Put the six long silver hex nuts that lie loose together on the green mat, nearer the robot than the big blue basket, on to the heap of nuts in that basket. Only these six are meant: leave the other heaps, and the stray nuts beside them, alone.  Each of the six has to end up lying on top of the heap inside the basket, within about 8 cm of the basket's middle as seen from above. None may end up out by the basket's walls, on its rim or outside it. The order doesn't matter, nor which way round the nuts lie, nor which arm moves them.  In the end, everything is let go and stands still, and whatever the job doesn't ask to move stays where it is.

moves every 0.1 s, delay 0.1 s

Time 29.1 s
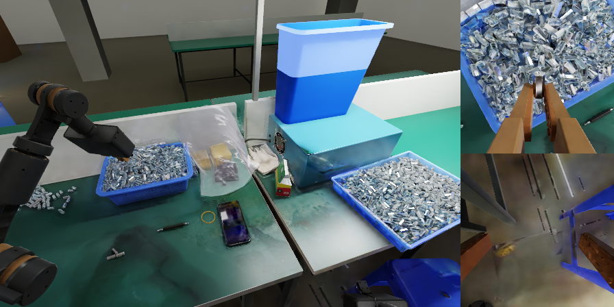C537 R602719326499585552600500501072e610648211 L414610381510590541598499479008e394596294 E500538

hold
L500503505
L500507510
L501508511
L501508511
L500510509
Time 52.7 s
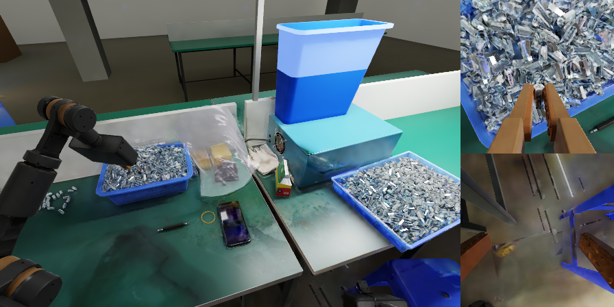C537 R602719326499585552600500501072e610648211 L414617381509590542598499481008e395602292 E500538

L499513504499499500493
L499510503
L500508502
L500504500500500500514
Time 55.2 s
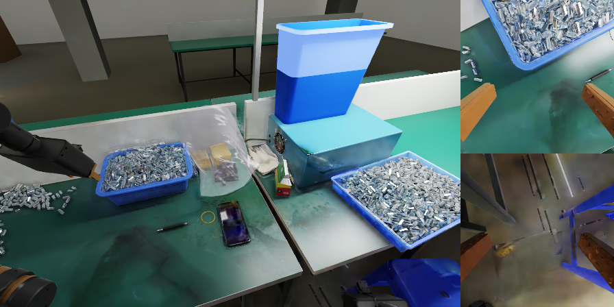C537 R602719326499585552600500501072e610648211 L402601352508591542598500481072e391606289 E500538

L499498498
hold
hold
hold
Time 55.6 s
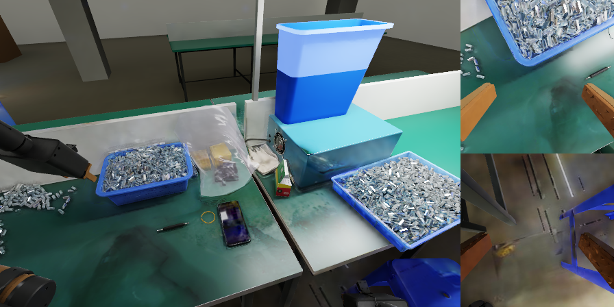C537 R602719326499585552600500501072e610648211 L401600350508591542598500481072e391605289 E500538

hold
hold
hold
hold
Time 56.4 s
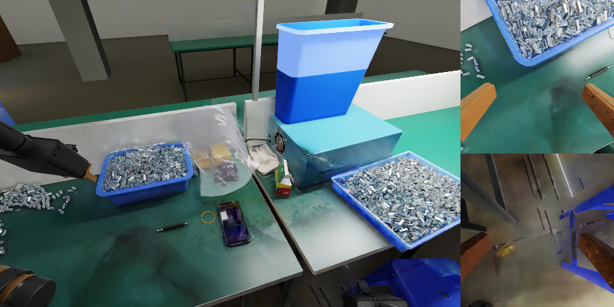C537 R602719326499585552600500501072e610648211 L401600350508591542598500481072e391605289 E500538

hold
hold
hold
hold
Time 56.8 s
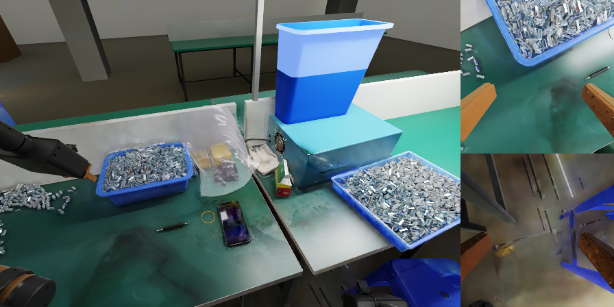C537 R602719326499585552600500501072e610648211 L401600350508591542598500481072e391605289 E500538

done
